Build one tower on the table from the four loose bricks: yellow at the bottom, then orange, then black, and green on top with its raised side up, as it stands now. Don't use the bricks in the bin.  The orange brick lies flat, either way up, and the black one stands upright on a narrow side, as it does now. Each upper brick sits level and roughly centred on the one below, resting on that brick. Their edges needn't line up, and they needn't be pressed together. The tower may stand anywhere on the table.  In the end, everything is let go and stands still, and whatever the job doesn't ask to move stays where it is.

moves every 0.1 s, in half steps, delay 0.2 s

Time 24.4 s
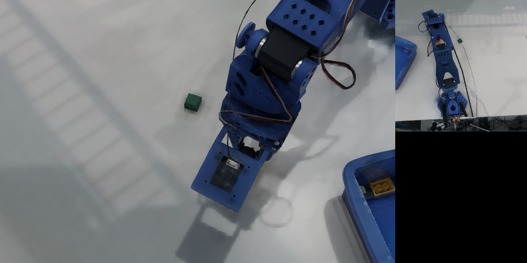C564 R513630306492599493414497550014

R500498500502500498514
R500496500504500497500
hold
R498498500500500500493
R500500500500500500491
R500500500500500500493
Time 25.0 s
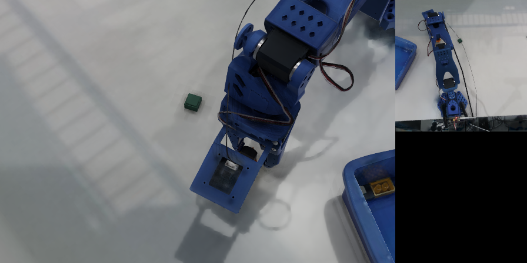C564 R513630306493600494413497550025

hold
hold
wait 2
R495494505500500500507
R487486510500500500507
R485472510500498500505
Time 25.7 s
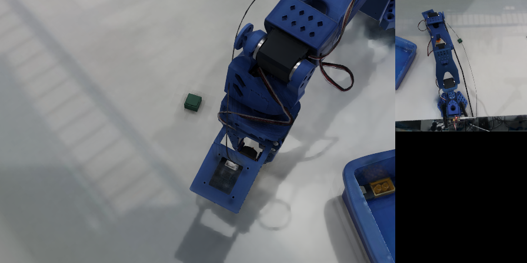C564 R513630306493600495413497550018

R485460510498496502500
R458470545497484507500
R431482581500474512500
R435512580501482510500
R451536564501486510500
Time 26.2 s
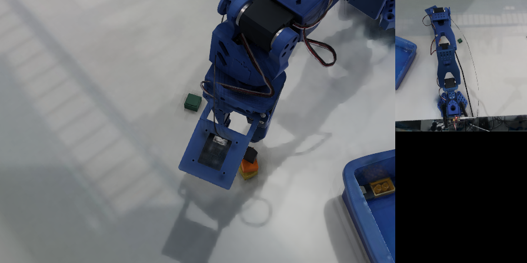C564 R507624312492600495409495541024

R472534543504492499500
R486522528509500491500
R492510513503500493500
R495502507
R499498504
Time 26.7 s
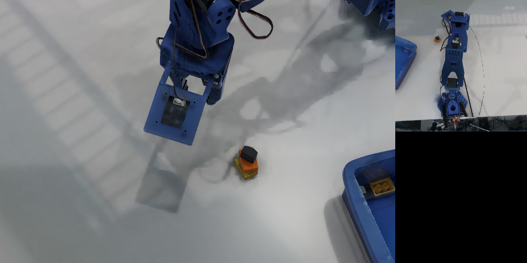C564 R498630324492600497406493533024

R499500504
R496500503
R496500503
hold
hold
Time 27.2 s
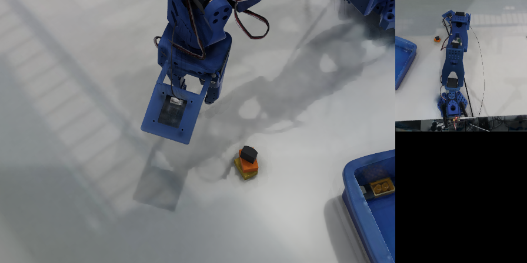C564 R498630324492600497406493534024

hold
hold
R499508506502500498500
R499514510503498495500
R499514510503500493500
R499512504503500495500
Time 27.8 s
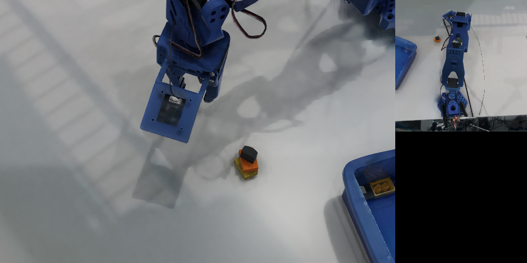C564 R498631325493600498406494533024

R500512502503500495500
R500514502503500493500
R500514500503500493500
R500510498
R500504500
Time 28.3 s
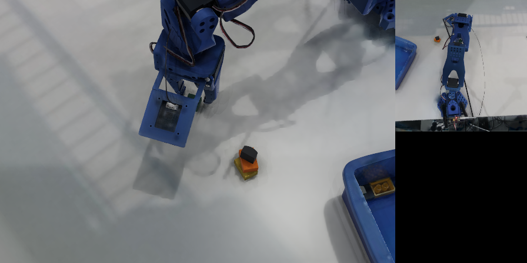C564 R497634326498600501406498533024

hold
hold
hold
R500500500500500500484
R500500500500500500484
R500500500500500500490
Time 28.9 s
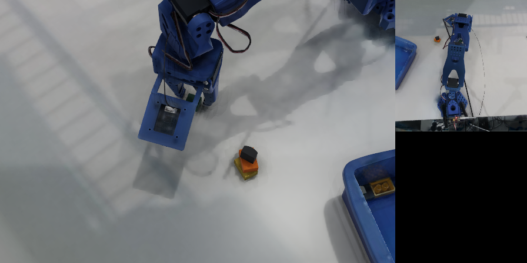C564 R497635326499600502406499533021

R500500500500500500494
R500500500500500500494
R500500500500500500494
R503470495500498500490
R507440491498496500490
R529436447492470511490
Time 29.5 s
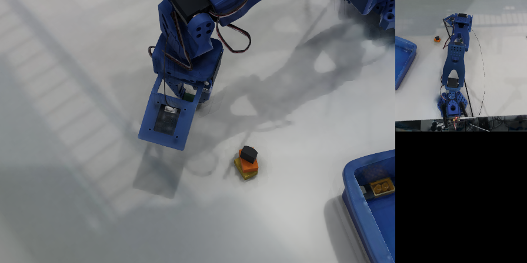C564 R498635327501600503406500533014

R557446409488448518490
R564468412490448514490
R549482432492460511490
R532500459498480500490
R521508475503492495490
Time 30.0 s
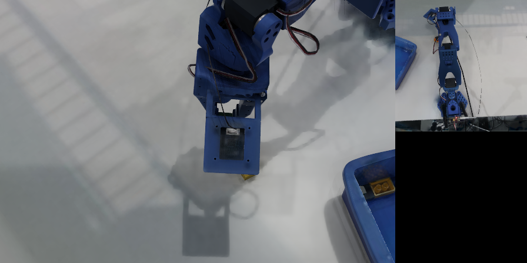C564 R508623313494600496400494505014

R510508488503498495490
R507502493
R503498495
R503500495
R503500495
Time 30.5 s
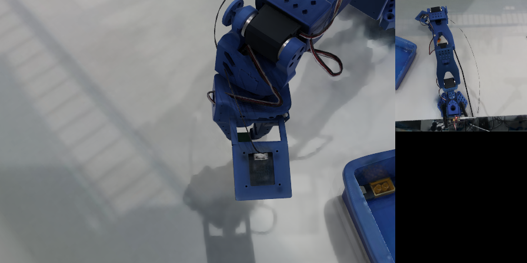C564 R511624309495600497400495497014

R503500495
R503500495
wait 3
R504504497502500498490
R507508495
R507508493502500498490
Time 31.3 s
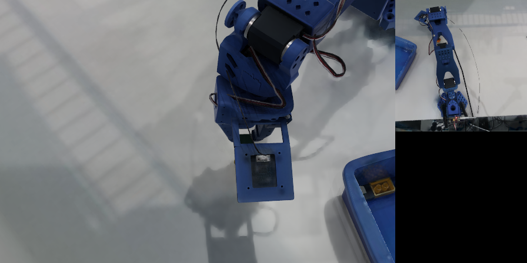C564 R512624308495600497400495497014

R506508497505502495490
R502510500507500495490
R500506498
hold
hold
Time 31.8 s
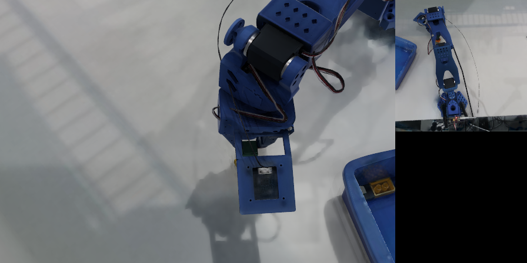C564 R513626307498600501400498497014

hold
R502500502502500498514
R500498502504500497500
hold
R498498498500500500493
